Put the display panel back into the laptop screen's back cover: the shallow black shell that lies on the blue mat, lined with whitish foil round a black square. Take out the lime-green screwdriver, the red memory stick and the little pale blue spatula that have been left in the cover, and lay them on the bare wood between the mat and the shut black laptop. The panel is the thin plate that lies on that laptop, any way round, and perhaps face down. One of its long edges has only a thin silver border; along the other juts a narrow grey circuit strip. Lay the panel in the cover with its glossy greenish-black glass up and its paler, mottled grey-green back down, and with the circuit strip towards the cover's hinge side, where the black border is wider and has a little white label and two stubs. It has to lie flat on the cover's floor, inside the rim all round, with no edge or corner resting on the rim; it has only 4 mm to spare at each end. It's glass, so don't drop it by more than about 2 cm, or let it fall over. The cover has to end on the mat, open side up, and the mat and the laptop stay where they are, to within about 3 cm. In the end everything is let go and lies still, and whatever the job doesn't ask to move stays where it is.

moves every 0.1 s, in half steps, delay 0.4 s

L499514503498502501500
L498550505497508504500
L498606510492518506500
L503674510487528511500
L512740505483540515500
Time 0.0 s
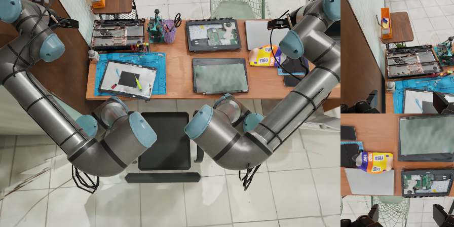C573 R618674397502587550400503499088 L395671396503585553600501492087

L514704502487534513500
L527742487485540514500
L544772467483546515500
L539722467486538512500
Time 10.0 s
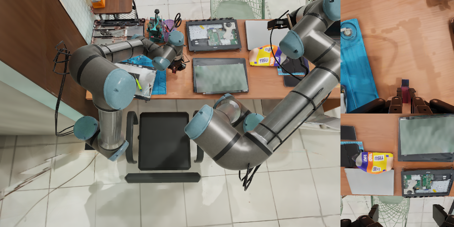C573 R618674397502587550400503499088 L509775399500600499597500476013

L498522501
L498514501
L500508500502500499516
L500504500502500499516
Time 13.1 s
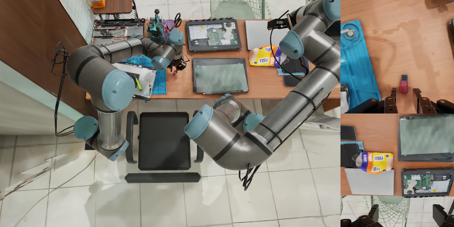C573 R618674397502587550400503499088 L509772399500600500597500476029

L376492543500478500500
L303488558500464500500
L233484561500450500500
L275488547500458500500
L242490530500450500500
L223494508500446500500
L276496499500456500500
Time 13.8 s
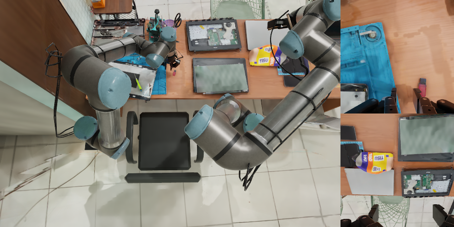C573 R618674397502587550400503499088 L493770405500600500599500486029

L259500479500450500500
L262504457500448500500
L265508440500448500500
L291510434500450500500
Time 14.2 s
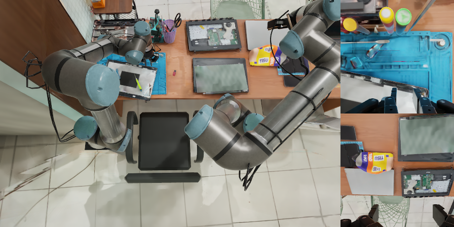C573 R618674397502587550400503499088 L461769409500600500600500507029

L341510441500462500500
L395508456500474500500
L441506471500484500500
L470506484500492500500
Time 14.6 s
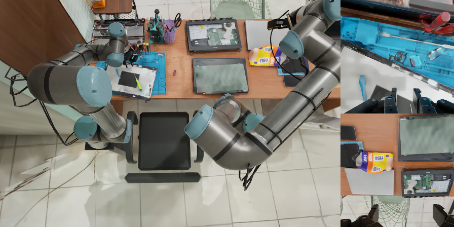C573 R618674397502587550400503499088 L433769404500600500596500527029

L487504491
L493504495
L498502496
hold
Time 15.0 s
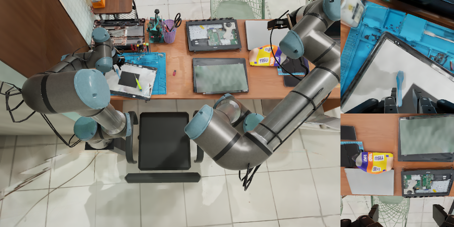C573 R618674397502587550400503499088 L421770399500600500593500537029

hold
hold
hold
hold
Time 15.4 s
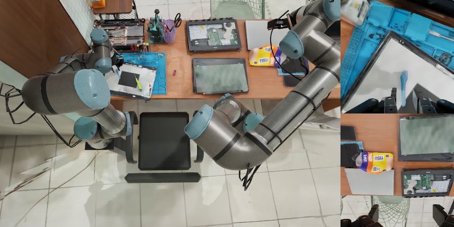C573 R618674397502587550400503499088 L420770399500600500592500538029

L501512502500500500490
L501522502500502500490
L502534499500502500490
L502540499
L502544499
L502544499
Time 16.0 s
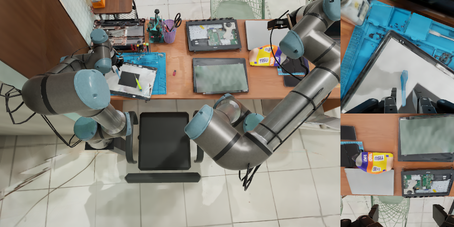C573 R618674397502587550400503499088 L420770399500600500592500538029

L500536500
L500528500
L500522500
L499516498
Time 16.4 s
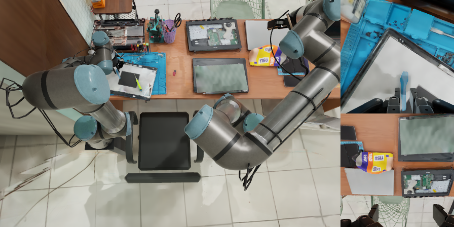C573 R618674397502587550400503499088 L420775399500600500593500538019

L499512498
L499508498
L500506500
L500504500500502500480
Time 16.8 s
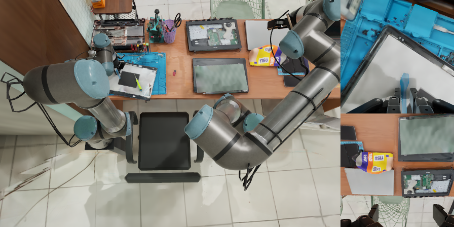C573 R618674397502587550400503499088 L420778399500600500593500537019

L500504500500502500480
L500502500500500500480
hold
L500500500498500501488
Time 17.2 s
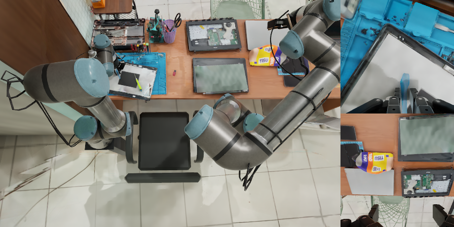C573 R618674397502587550400503499088 L420779399500600500593500537019

L500500500498500501488
L500500500498500501488
hold
hold
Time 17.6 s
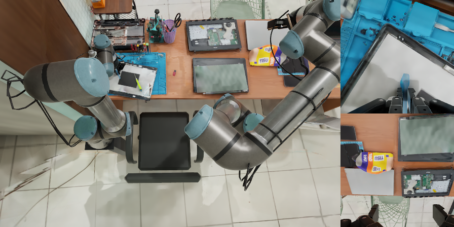C573 R618674397502587550400503499088 L420780399500600500593500537012

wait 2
L500488500
L500476500
L500464500
L500454500
L500450500
L500448500
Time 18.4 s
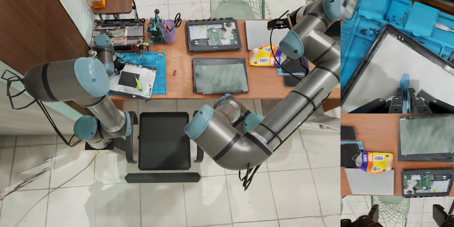C573 R618674397502587550400503499088 L420779399500600499593501537012

L501460502
L499470503
L499482503
L499488503
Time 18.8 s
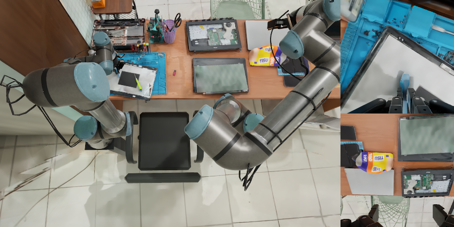C573 R618674397502587550400503499088 L420774398500600499593501537012

L501492502
L500494500
L500496500
hold
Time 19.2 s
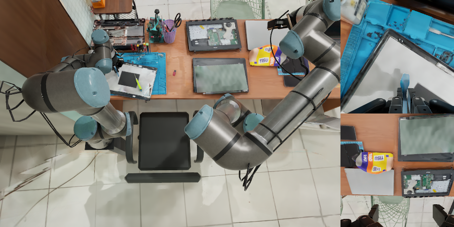C573 R618674397502587550400503499088 L420771398500600499593501537012

hold
hold
L511500504
L541500515500506500490
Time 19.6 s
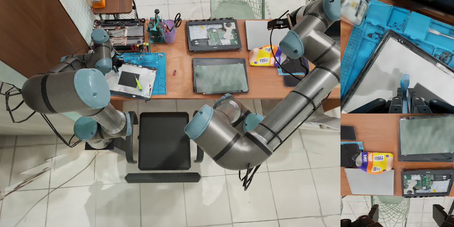C573 R618674397502587550400503499088 L420771399500600500593501537012

L588498528500512500490
L646498537499518498490
L707498540499526498490
L765502529499530498490
L721502518500526500490
L755506496500528500490
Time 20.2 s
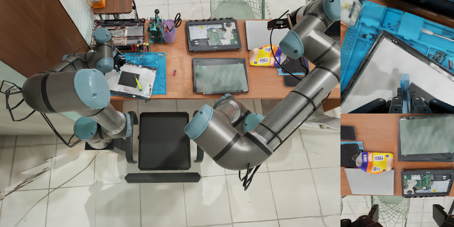C573 R618674397502587550400503499088 L427770401499600500594500534012

L782512469500530500490
L727512468500524500490
L753516443500526500490
L759518418500526500490
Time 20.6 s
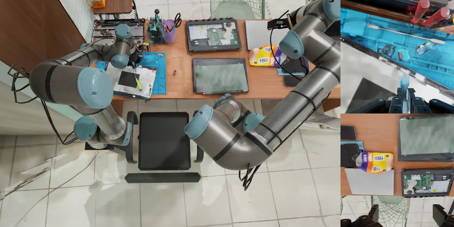C573 R618674397502587550400503499088 L454770405500600500597500523012

L705516427500520500490
L704518412500520500490
L681518410498518501490
L648516420498516501490
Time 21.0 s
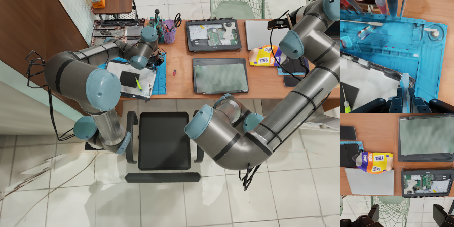C573 R618674397502587550400503499088 L485771400500600500599500512012

L604514439498512501490
L564510462500506500490
L532508480
L515506490
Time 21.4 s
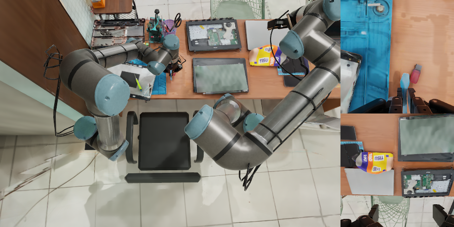C573 R618674397502587550400503499088 L509772390500600500600500504012

L507504496
L504504498
hold
hold
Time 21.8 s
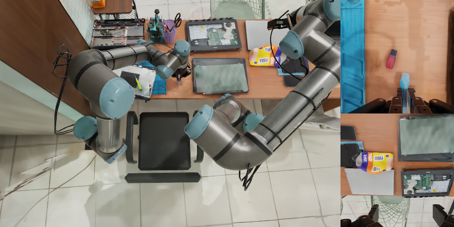C573 R618674397502587550400503499088 L516773386500600500600500501012

hold
hold
hold
L498510501
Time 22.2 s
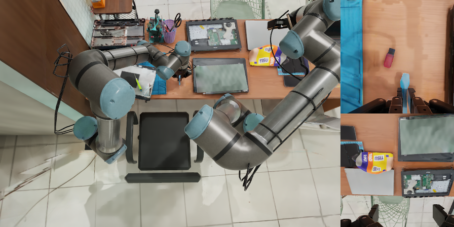C573 R618674397502587550400503499088 L517774385500600500600500501012

L498522501
L498532501
L497540499
L497534499
L497532499
L499530498
L499522498
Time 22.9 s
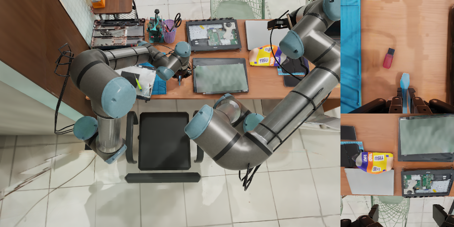C573 R618674397502587550400503499088 L517776386500600500600500502012

L499516498
L499510498498502501518
L499504498498502501518
L499502498498502501518
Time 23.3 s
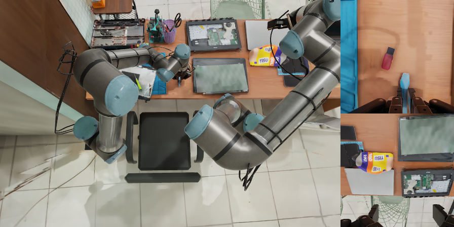C573 R618674397502587550400503499088 L517780386500600500600500502012

L500500500500500500518
L500498500500500500510
hold
hold
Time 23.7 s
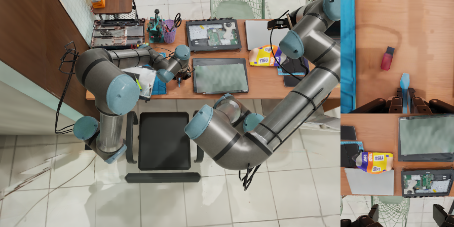C573 R618674397502587550400503499088 L517781385500600500600500501019

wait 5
L501486502
L501476502
L500466500
L500458500
L500454500
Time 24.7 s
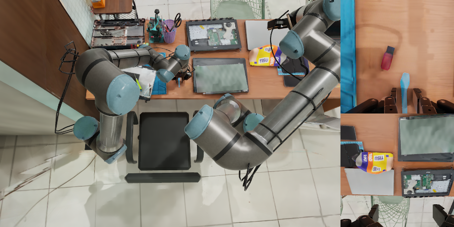C573 R618674397502587550400503499088 L517781385500600500600500501030

L500452500
L500464500
L500476500
L500486500
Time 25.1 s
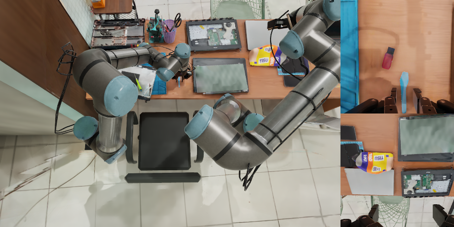C573 R618674397502587550400503499088 L517777386500600500600500501030

L500494500
hold
hold
hold
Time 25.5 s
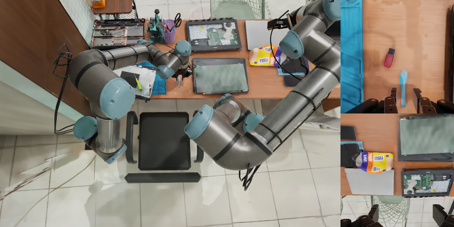C573 R618674397502587550400503499088 L517773386500600500600500501030

hold
L479500504500496500500
L428492513500488500500
L354482521500476500500
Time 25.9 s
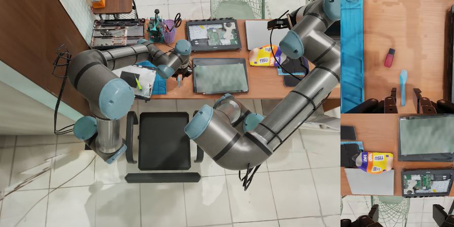C573 R618674397502587550400503499088 L517772386500600500600500501030

L279476518500462500500
L221476505500452500500
L270482496500460500500
L260492472500456500500
L272502450500454500500
L286508437500456500500
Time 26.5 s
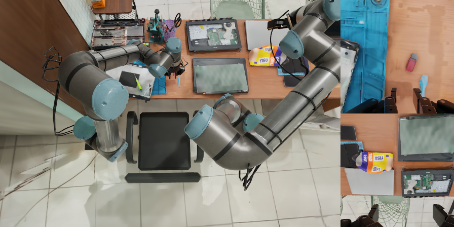C573 R618674397502587550400503499088 L498770388500600500599500512030

L327512439500462500500
L382510451500474500500
L430508468500484500500
L464506482500492500500
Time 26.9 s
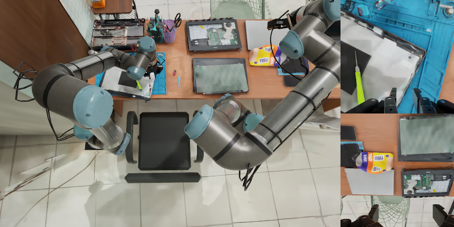C573 R618674397502587550400503499088 L469768385500600500595500531030

L482504491
L491502496
hold
hold
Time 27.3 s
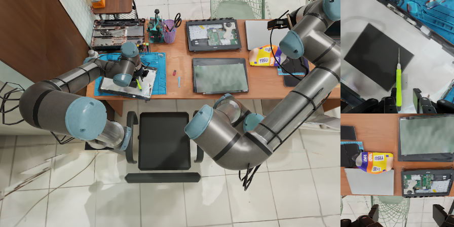C573 R618674397502587550400503499088 L455769380500600500591500541030

hold
L504500503
L504500503
L504500503
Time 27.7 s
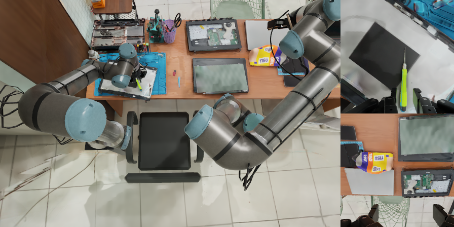C573 R618674397502587550400503499088 L454770379500600500591500542030

hold
hold
hold
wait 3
L499510498
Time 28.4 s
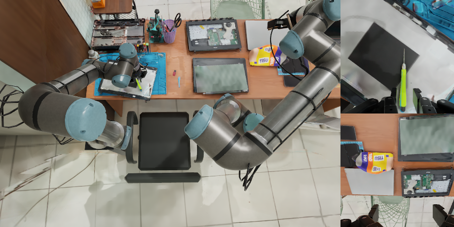C573 R618674397502587550400503499088 L454770379500600500591500541030

L500522496
L499532494
L501538493
L501542493
L501542493
L500534496
L500530496
L499528498
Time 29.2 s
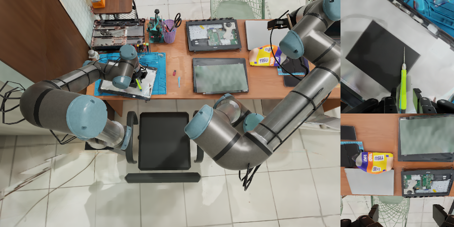C573 R618674397502587550400503499088 L454773379500600500591500541030

L499520498
L499514498
L499508498500502500470
L499504498500502500470
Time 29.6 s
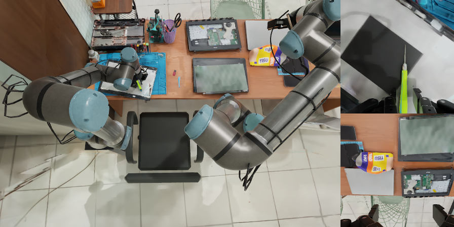C573 R618674397502587550400503499088 L454777379500600500591500541030

L499504498500502500470
hold
L499502498500500500484
L499502498500500500486
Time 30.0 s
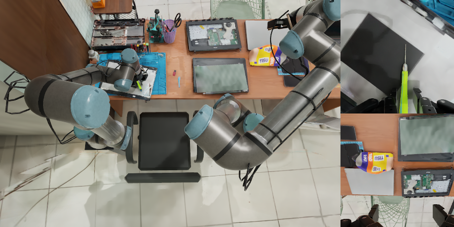C573 R618674397502587550400503499088 L454779379500600500591500541029

L499500498498500501486
L499500498498500501486
hold
hold
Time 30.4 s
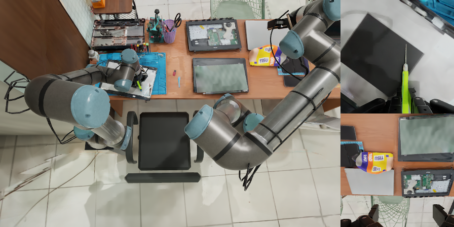C573 R618674397502587550400503499088 L454779379500600501591500540014

hold
hold
L499488498
L499476498
L499478498
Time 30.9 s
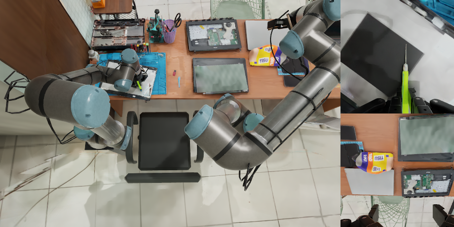C573 R618674397502587550400503499088 L454779379500600500591500540014

L501466502
L501462502
L501468502
L501464502
L501460502
L501466502
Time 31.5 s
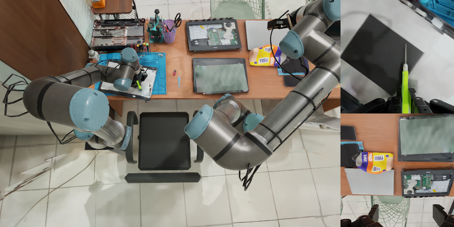C573 R618674397502587550400503499088 L454776378499600500591501540014

L501474502
L500484500
L500490500
L500494500
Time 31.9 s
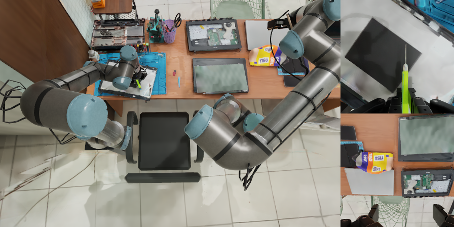C573 R618674397502587550400503499088 L454772378499600500591501540014

L501496502
hold
hold
hold
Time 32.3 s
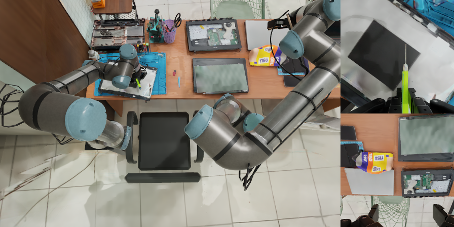C573 R618674397502587550400503499088 L454770378500600500591501540014

L508498507
L529494528500498500490
L565488559500496500490
L608484592500494500490
L656482617500490500490
L702488632500488500490
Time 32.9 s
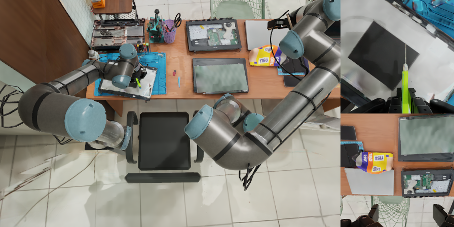C573 R618674397502587550400503499088 L455770379500600500591500540014

L741500630499488498490
L696506597499490498490
L713518582499490498490
L718528566500490500490
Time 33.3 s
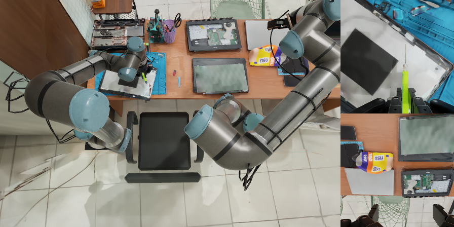C573 R618674397502587550400503499088 L468767391500600500590500543014

L724536552500490500490
L713540537500490500490
L670538523500492500490
L614528510
